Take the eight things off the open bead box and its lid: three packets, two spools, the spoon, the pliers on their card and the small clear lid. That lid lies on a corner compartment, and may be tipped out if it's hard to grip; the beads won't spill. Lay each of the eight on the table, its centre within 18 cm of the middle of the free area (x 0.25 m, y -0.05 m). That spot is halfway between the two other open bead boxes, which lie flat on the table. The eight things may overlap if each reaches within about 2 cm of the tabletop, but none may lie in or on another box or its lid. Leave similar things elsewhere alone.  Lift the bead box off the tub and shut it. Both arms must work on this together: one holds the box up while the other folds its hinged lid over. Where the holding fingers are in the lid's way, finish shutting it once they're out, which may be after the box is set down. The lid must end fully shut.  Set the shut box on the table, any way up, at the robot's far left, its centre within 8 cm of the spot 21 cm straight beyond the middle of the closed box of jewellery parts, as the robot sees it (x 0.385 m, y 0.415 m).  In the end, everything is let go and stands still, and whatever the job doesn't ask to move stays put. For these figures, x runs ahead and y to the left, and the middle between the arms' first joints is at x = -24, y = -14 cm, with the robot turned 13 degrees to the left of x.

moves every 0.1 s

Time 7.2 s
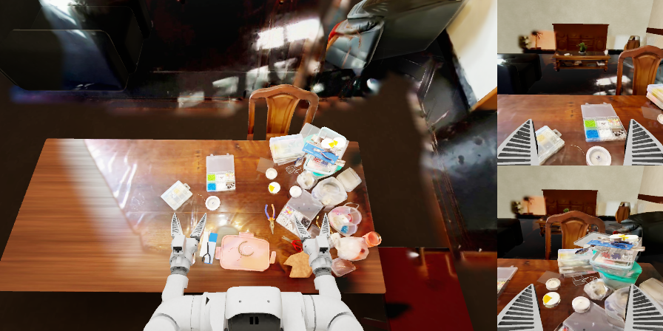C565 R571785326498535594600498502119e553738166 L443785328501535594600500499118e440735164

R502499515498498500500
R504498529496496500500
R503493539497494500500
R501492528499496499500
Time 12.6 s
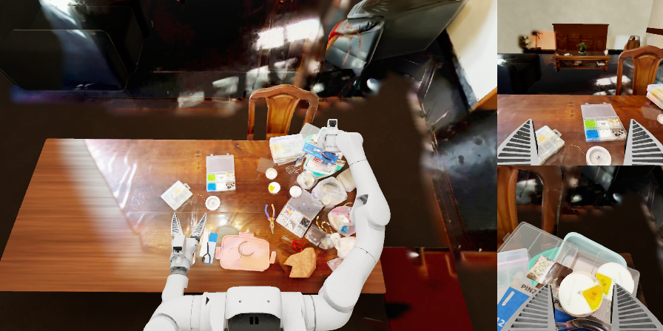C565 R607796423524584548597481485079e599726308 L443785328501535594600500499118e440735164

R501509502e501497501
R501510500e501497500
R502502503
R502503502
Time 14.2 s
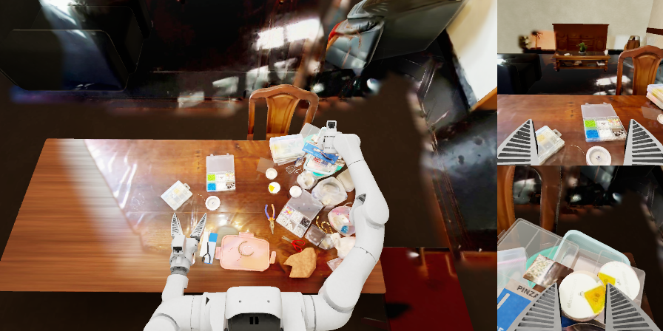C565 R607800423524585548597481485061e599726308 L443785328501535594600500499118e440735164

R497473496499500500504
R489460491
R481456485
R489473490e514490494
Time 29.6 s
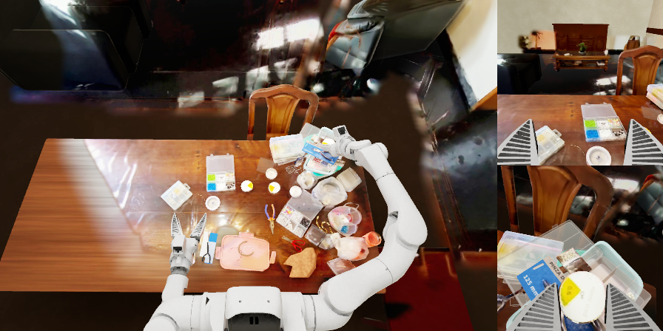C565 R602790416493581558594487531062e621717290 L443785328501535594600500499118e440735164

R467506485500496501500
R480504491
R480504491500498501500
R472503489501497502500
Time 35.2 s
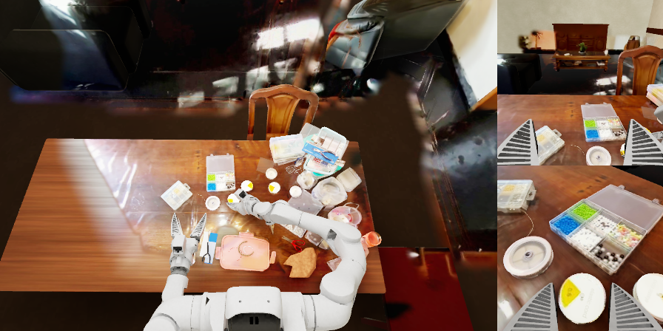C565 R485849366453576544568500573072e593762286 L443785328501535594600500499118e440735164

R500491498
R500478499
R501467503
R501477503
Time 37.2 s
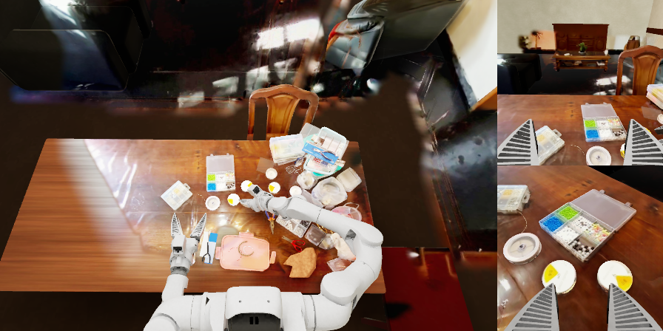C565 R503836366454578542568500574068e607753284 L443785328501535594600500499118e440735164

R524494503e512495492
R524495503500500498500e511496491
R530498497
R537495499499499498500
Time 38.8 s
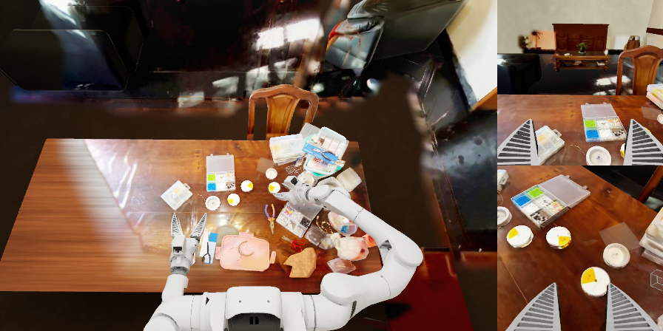C565 R546824370457582538566499575063e626736272 L443785328501535594600500499118e440735164

R523489509
R521488510500500499500
R524483513
R531480517500500498500
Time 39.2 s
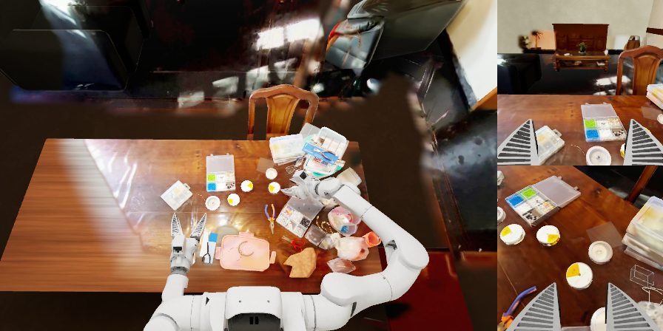C565 R554820373457582538565499576063e627733271 L443785328501535594600500499118e440735164

R521487511e500500501
R525482515500500498500e499499503
R534484512497499498500
R542474521
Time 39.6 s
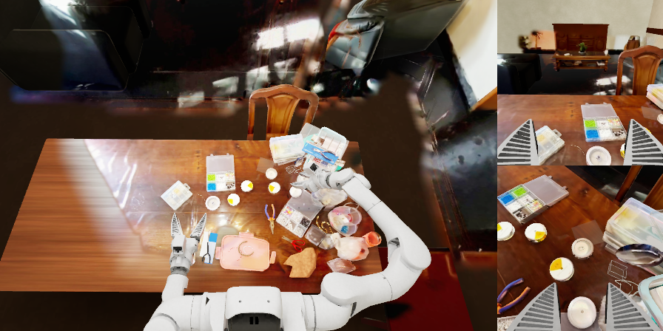C565 R568811380460584536565498576063e627730273 L443785328501535594600500499118e440735164

R542468526500500498500
R542468525499500498500
R540469524499499498500
R540469525
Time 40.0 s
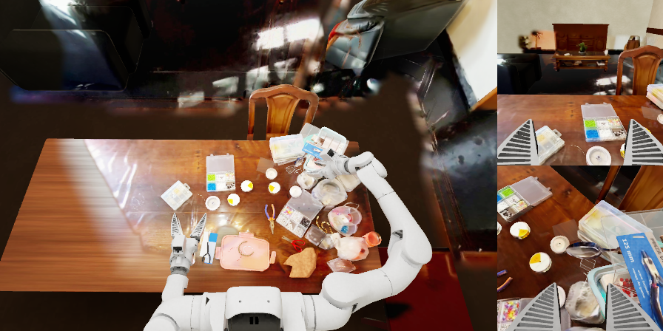C565 R585799389462586535564497577063e625726279 L443785328501535594600500499118e440735164

R539468526500499499500e489495523
R540468525499499498500e486493527
R536470524
R537468525499499499500
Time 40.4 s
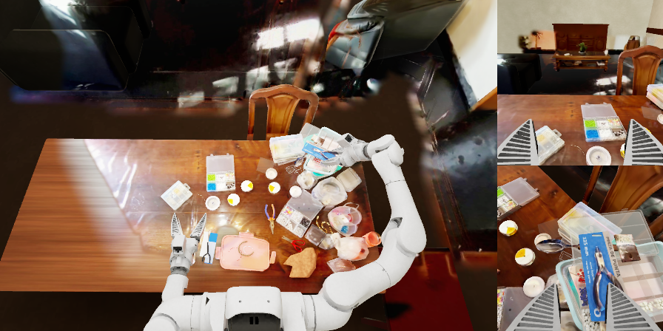C565 R603787398464587533564498577063e620723289 L443785328501535594600500499118e440735164

R538467525499499498500
R520477517
R502489508
hold
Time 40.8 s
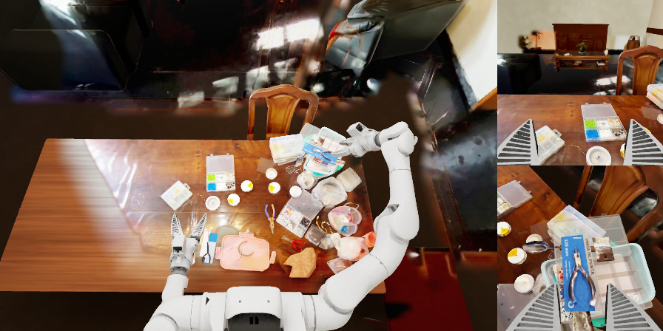C565 R610780404464588533563497577063e614718298 L443785328501535594600500499118e440735164

R501503498
R501503498
R501503498
R501502499
hold
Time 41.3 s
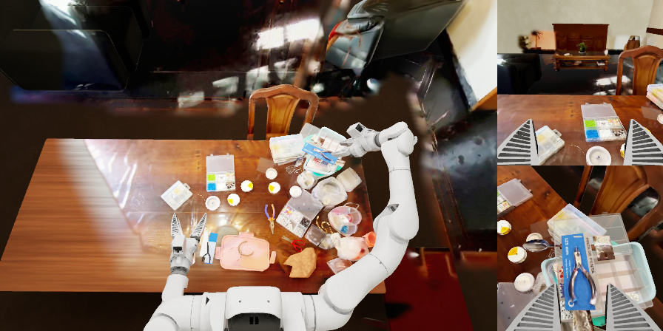C565 R610780404465588532563497578063e614719298 L443785328501535594600500499118e440735164

hold
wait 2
R498510501
R496520503
R494527504
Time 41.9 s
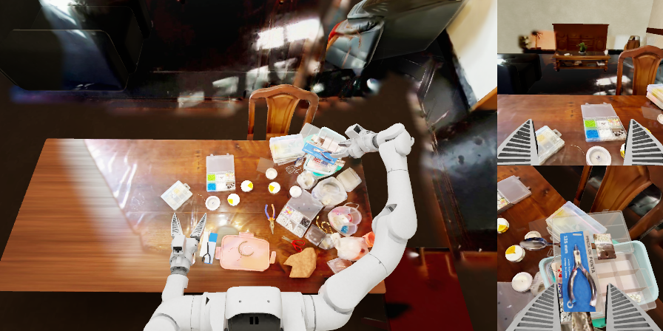C565 R609785405465588532563496578063e613720298 L443785328501535594600500499118e440735164

R494527504500500501500
R494527505
R494526505501499501500
R494520504e498503500
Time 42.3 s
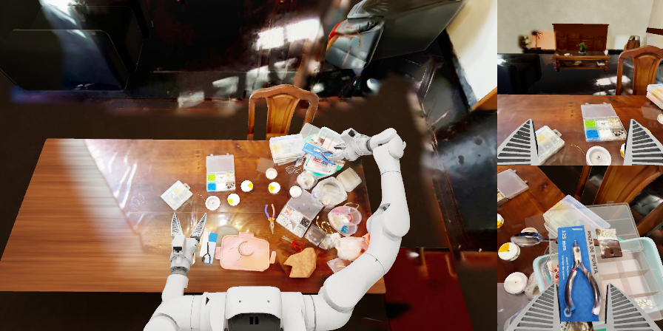C565 R607796406464588532562497578063e611724299 L443785328501535594600500499118e440735164

R496514502e500500500
R500502505
R499502503
R499504502
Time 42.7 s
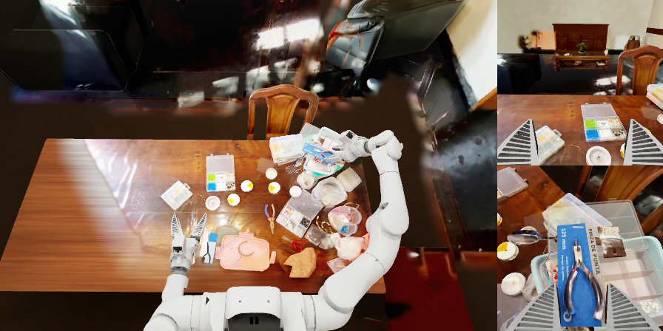C565 R607798407464588532562496578063e611724299 L443785328501535594600500499118e440735164

R499506501
R499506500
R498506500
R499505500
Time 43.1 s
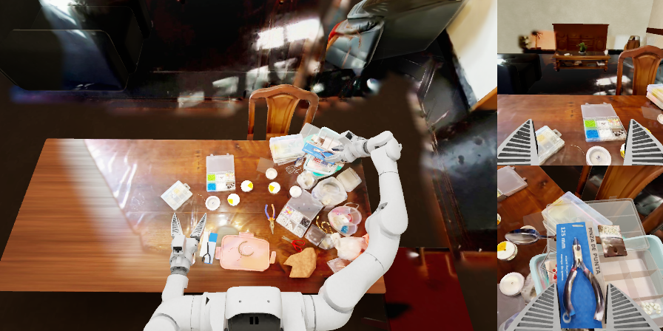C565 R607799407464588532562496578063e611725299 L443785328501535594600500499118e440735164

R499504500e501496500
R499503501e501495500
R501495505
R501496503
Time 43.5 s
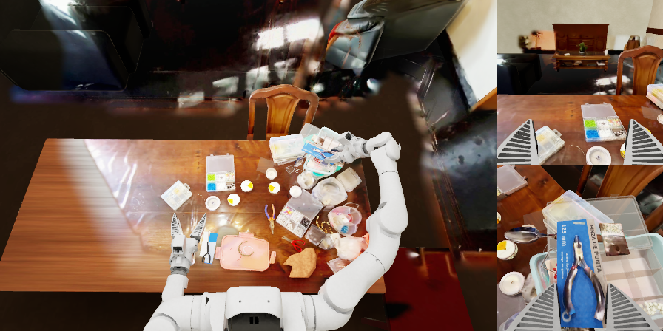C565 R606800407464588532562497578063e611724299 L443785328501535594600500499118e440735164

R500499502
R500500501500501501493
R500500500500501501493
R499500500500500500486
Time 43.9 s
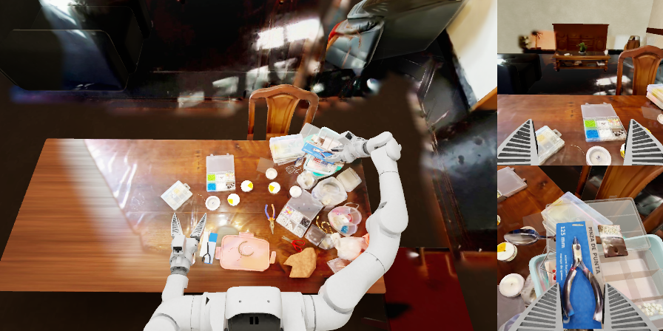C565 R606800407464587533562497578053e611724299 L443785328501535594600500499118e440735164

R500501500500500500486
R500501499500500500486
R500501499499500500486
R500501499499500500493
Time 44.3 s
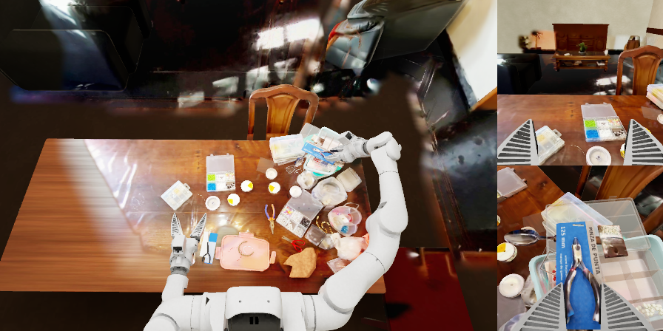C565 R606800407464587533563497578046e611724299 L443785328501535594600500499118e440735164

R500501499500500500493
R499487498500500500493
R497473497
R487461492
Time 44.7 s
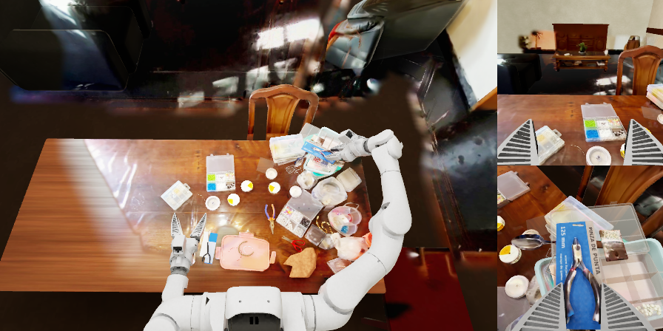C565 R604794406463587532562498578046e613722298 L443785328501535594600500499118e440735164

R480457486
R487471491
R497486500
R500495503
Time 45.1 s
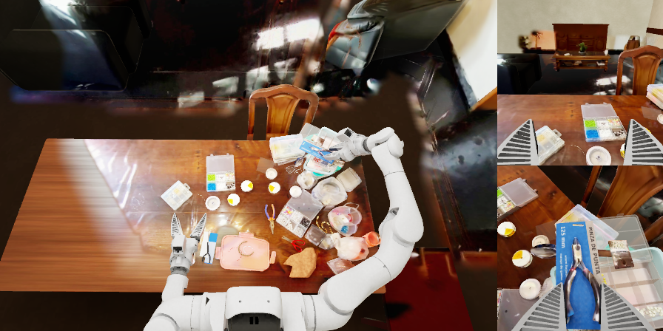C565 R600787402464588532562498578046e618718293 L443785328501535594600500499118e440735164

R500495503
R500495503
R499495503
R499496502
R499498501
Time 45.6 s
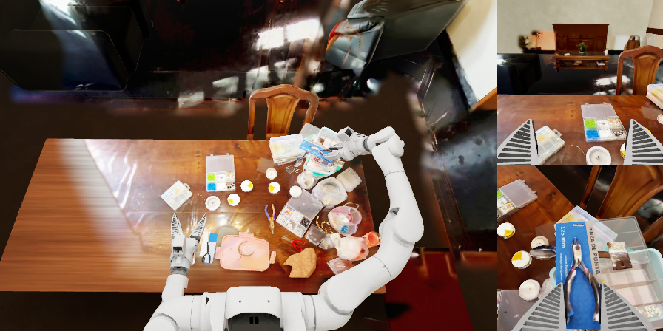C565 R600786403464587532563497578046e619718293 L443785328501535594600500499118e440735164

hold
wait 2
R488503491500498500490
R477507482500497500490
R474512475500496500490
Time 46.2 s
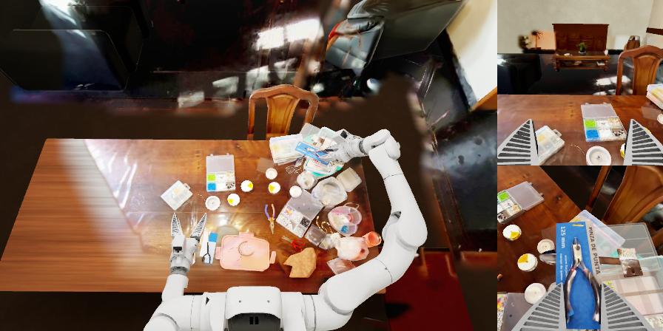C565 R594786399462587532560496580046e621718290 L443785328501535594600500499118e440735164

R486510483
R486510483499498500490
R478510479499497501490
R473512475499495501490
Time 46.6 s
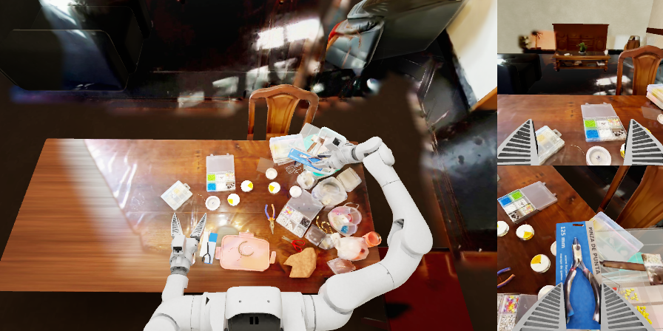C565 R585789392460586530556497583046e624719285 L443785328501535594600500499118e440735164

R486509484
R485510484500498500490
R478511480500497500490
R473514474499496500490
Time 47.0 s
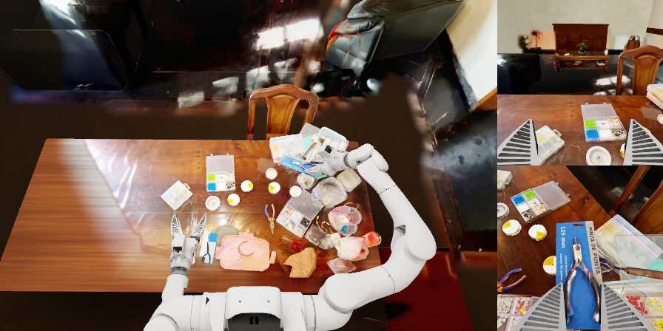C565 R576792385458586529552497585046e626720281 L443785328501535594600500499118e440735164

R485509483
R485511484499497501490
R479514481500496501490
R473517477500495501490
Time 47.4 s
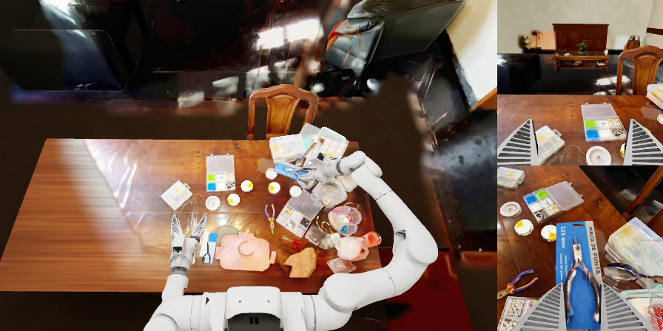C565 R568795379456586527549497587046e628721278 L443785328501535594600500499118e440735164

R484512484
R485514485500497500490
R479518481500497500490
R474522476499496501490e500513493
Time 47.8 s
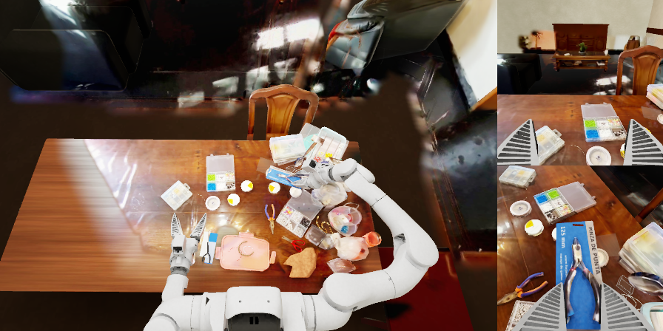C565 R561799374455585527545496589046e628722275 L443785328501535594600500499118e440735164

R485517483499497501490e500512495
R487523480498497500490
R481524481499496500490
R476524479500495500490
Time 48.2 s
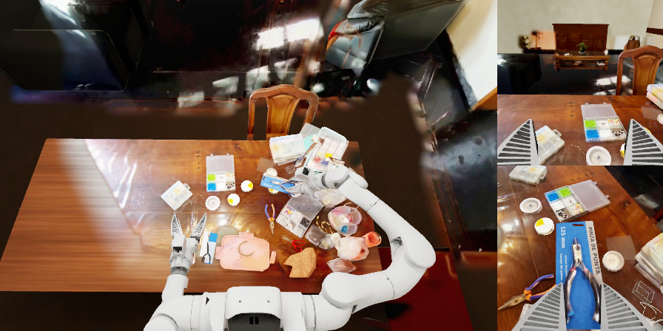C565 R553806367453585524541497591046e628726274 L443785328501535594600500499118e440735164

R483518483499497501490
R483518483499497501490
R479522481500496501490
R474526476499495501490
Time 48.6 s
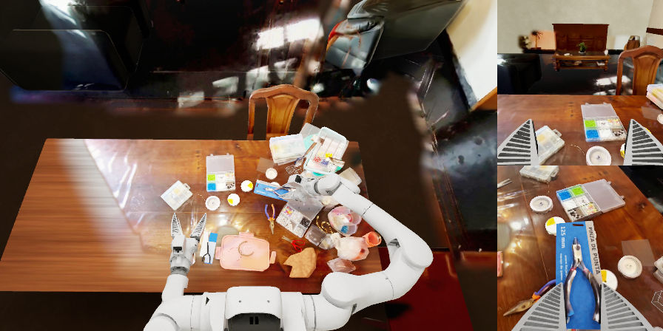C565 R545813361451584522537497593046e628729272 L443785328501535594600500499118e440735164

R484518483499497500490
R484518484499497500490
R480522481500496500490e496516497
R475526476499495501490e495519496
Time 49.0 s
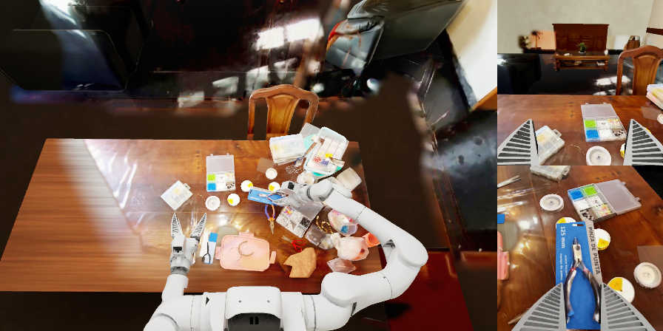C565 R538819356450584521532496595046e627733272 L443785328501535594600500499118e440735164

R484521480498497501490
R484519482499497500490
R480521481500496500490
R475525476499495501490
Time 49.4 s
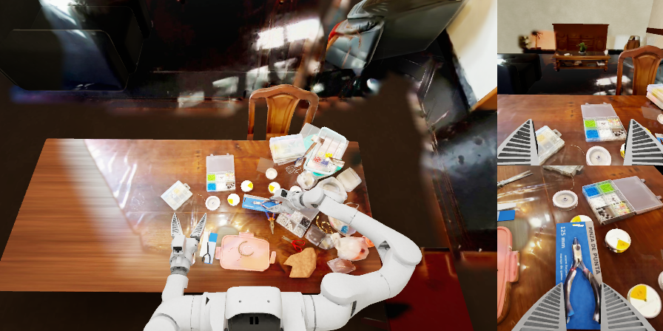C565 R531827350448584518528497596046e625737272 L443785328501535594600500499118e440735164

R484517484500497501490
R483517483500497501490
R479522480500496501490
R474525476499495501490
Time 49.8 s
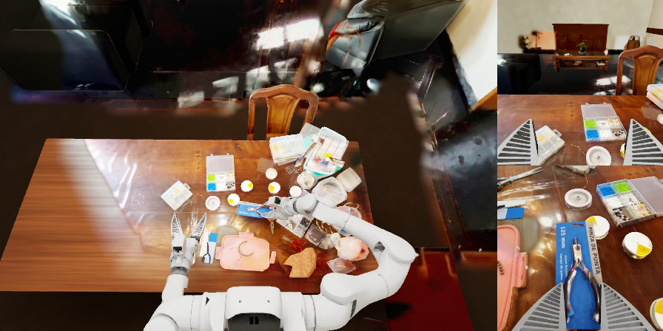C565 R523833344447583516524496597046e623742272 L443785328501535594600500499118e440735164

R483516483499496500490
R486519486499497500490
R486528485500497500490e490520495
R483532482500497501490e489522493
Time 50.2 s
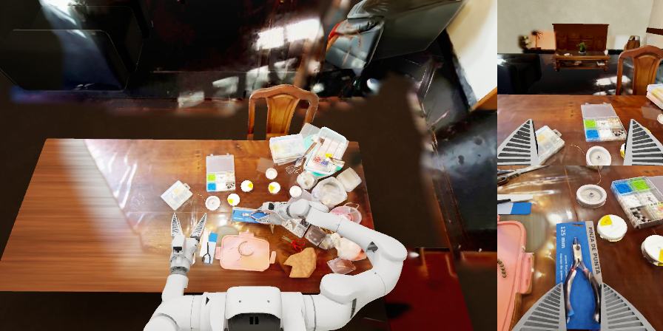C565 R517841340446583515520495598046e620747272 L443785328501535594600500499118e440735164

R488525484
R495518491
R499513496
R500511496
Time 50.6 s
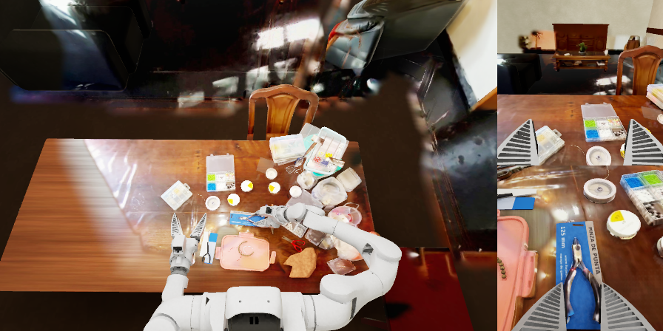C565 R515847338445582514519496598046e618750271 L443785328501535594600500499118e440735164

R500507496499499500514
R500505495499499500514
R500498495499499500511
R500492496
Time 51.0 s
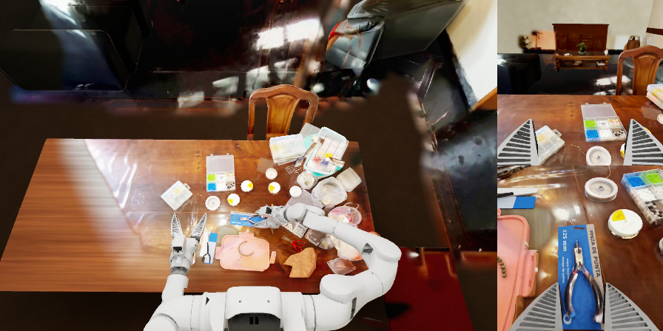C565 R515847337445582513519497598057e618750271 L443785328501535594600500499118e440735164

R500479497
R501469499
R501481499
R502495499
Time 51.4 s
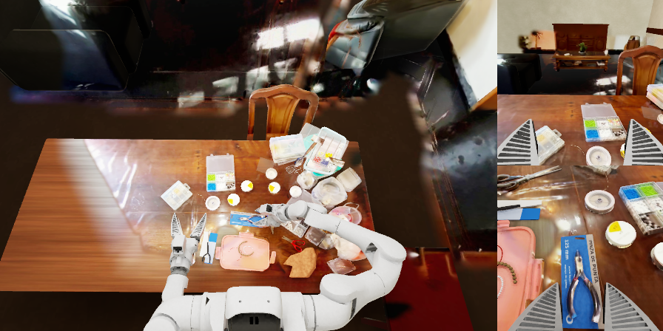C565 R515839337445582513518497598057e620747271 L443785328501535594600500499118e440735164

R501500498
R501501498
R500501498
R500501498
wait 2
R513499507501506500500
R526498516502513499500
R528499516502513499500
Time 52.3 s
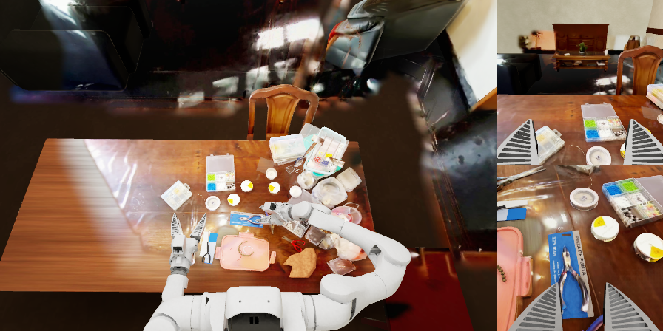C565 R521837341447582520529495596057e622745269 L443785328501535594600500499118e440735164

R529500514502512499506
R530498517502514500506
R527498516502513500500
R527496515502513499500
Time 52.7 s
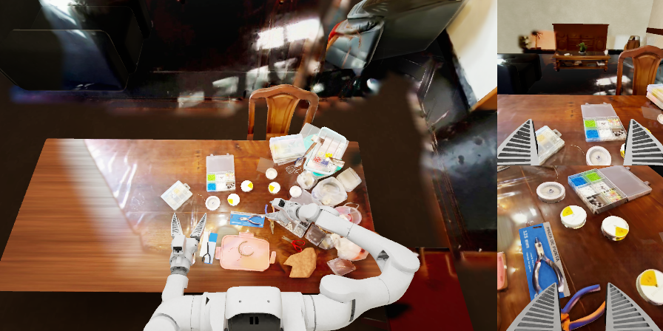C565 R532836348452582532546492588062e626742264 L443785328501535594600500499118e440735164

R528492517502514499500
R526494515502512499500e505497488
R527492514502512499500e505498487
R528495509501514500500
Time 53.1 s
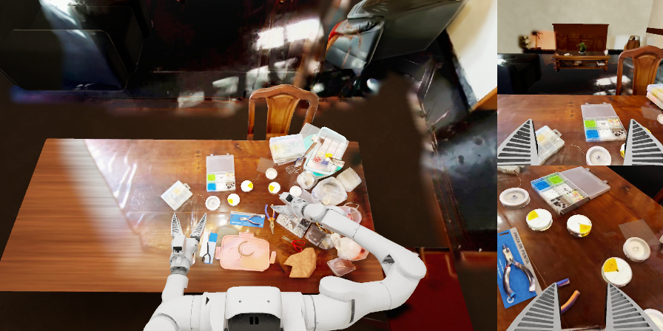C565 R543831356460581543562489578062e628740260 L443785328501535594600500499118e440735164

R525495508501512499500
R527486515502514499500
R533479520503518499500
R538477522504520499500
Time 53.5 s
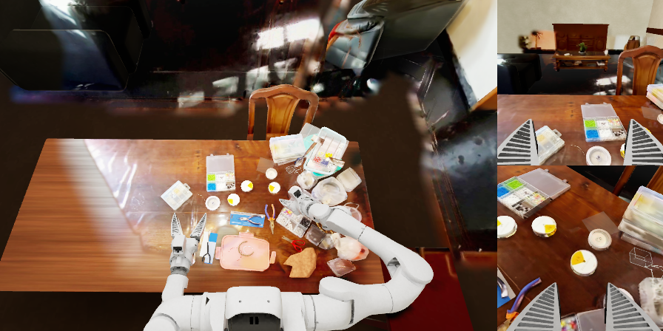C565 R555824363472579554578487561062e630736258 L443785328501535594600500499118e440735164

R536476522504519499500
R536475522504519499500
R536473524504519499500e499502500
R536471525504519500500e497507502
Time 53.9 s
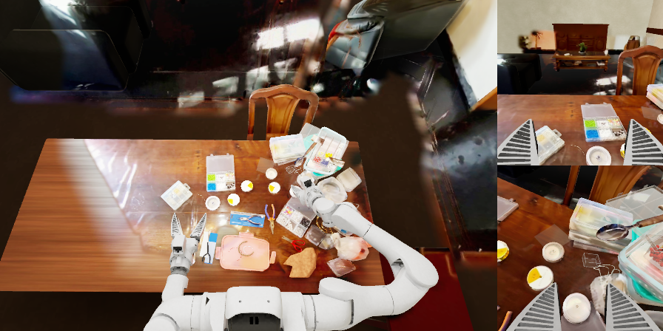C565 R570811374489575565592483536062e631734259 L443785328501535594600500499118e440735164

R535485514501519500500
R535485515501520499500
R534476522503520499500
R534471526505519500500
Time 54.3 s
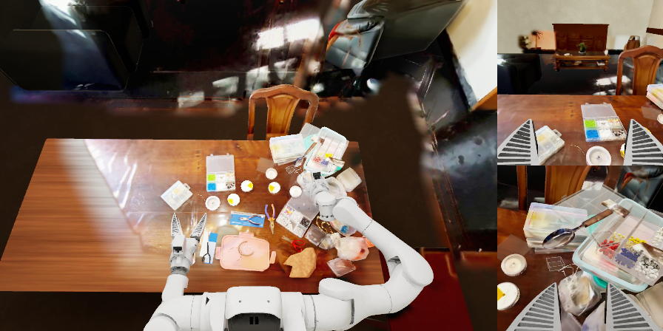C565 R584804380508574567598481509062e629736262 L443785328501535594600500499118e440735164

R534470526505519500500
R535471526505518502500e506466518
R523472522505513500500
R533457531508513501500e508446517
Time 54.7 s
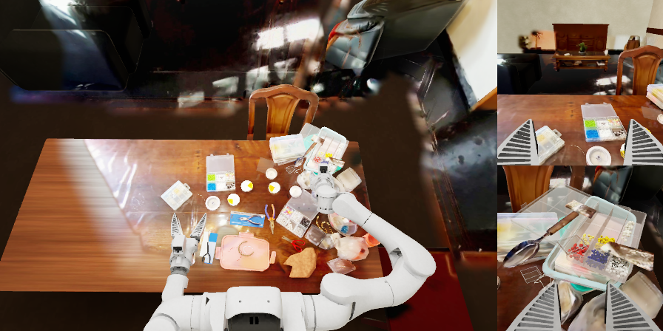C565 R593802383520574564598482491062e630729267 L443785328501535594600500499118e440735164

R522459527507512498500e504441521
R515463524506509498500e501454517
R514465520506507497500e501465512
R515466519506506497500e501476505
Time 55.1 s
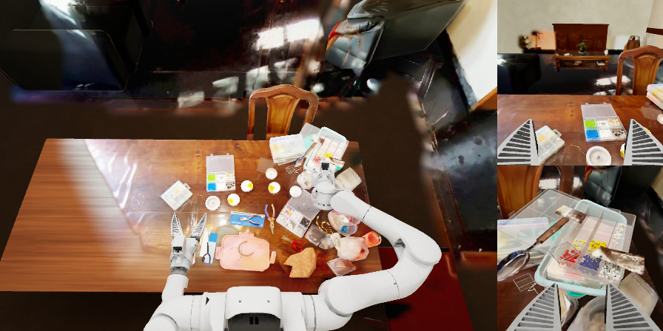C565 R596800385524574563597482484062e630718271 L443785328501535594600500499118e440735164

R512468518506504498500
R504471518505502499500e501503498
R501490506e501513495
R502499500e501515493
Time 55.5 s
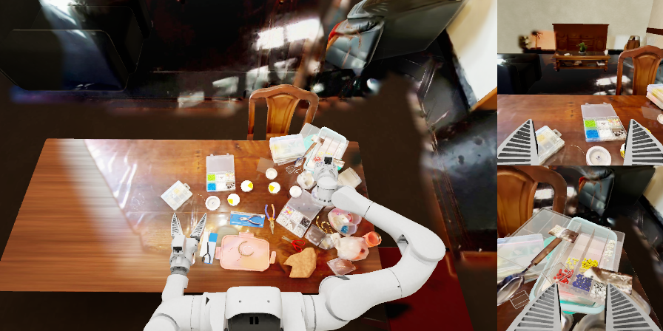C565 R598792390526570566597482481062e630712273 L443785328501535594600500499118e440735164

R502502498e501515493
R502502498e501515493
R501501499e501515493
Re501515493
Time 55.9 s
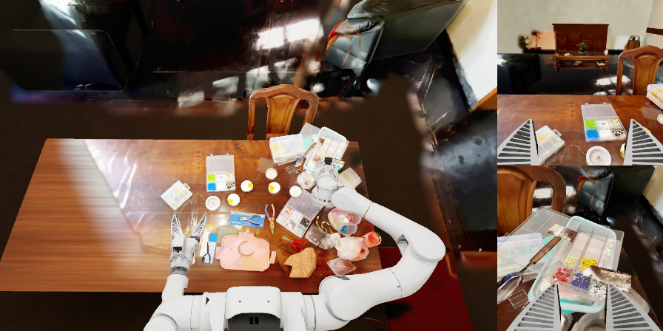C565 R598793390526570566596482481062e630712274 L443785328501535594600500499118e440735164

Re501515493
Re501515493
Re501515493
R501506505500503499500e496488512
R503512511500505499500e492485521
R501500524504505500500
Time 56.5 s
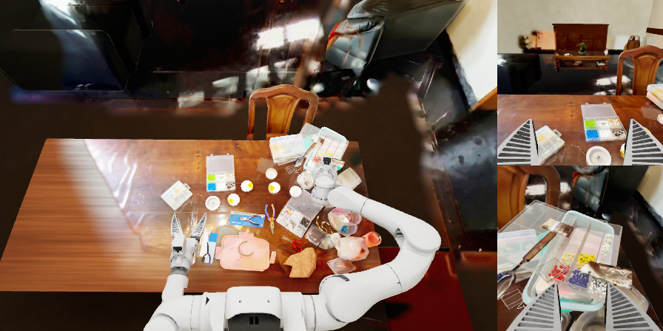C565 R599797392530571564595481476062e628709278 L443785328501535594600500499118e440735164

R501508518502505500500
R500513509
R499510505
R499509502
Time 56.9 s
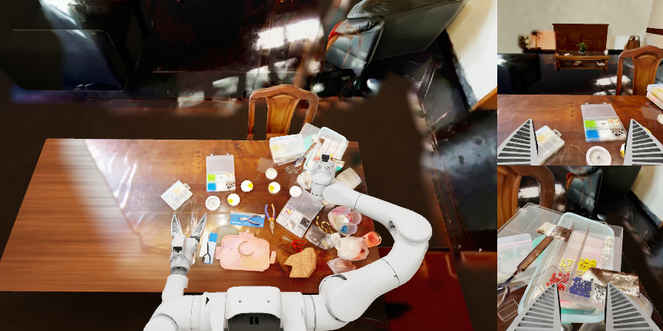C565 R600800396533570564594481473062e626708284 L443785328501535594600500499118e440735164

R500508501
R500507501e498492505
R499506501e497489506
R497497508
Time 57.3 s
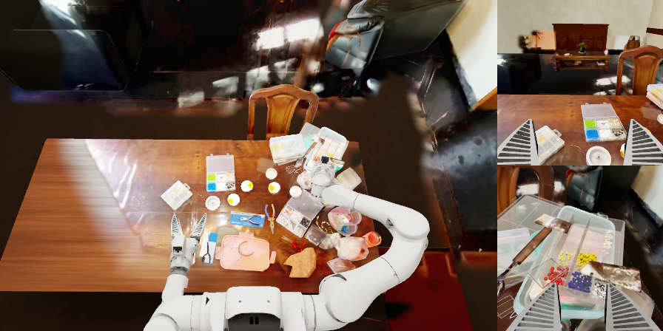C565 R601803395533570563594480473062e625706285 L443785328501535594600500499118e440735164

R497499506
R499502502
R499503500
R499503499e498492504
